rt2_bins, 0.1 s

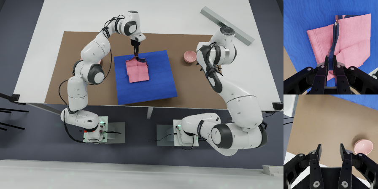R 385 -415 301, 0 0 -100, 90 43 0, 47. L 542 49 164, -41 -6 -91, -91 5 41, 12. Camera -146 -24 1179, 33 2 -94, 4 -100 0

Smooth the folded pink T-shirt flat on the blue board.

0 128 128 128 128 128 128 119 128 128 128 128 128 128 254
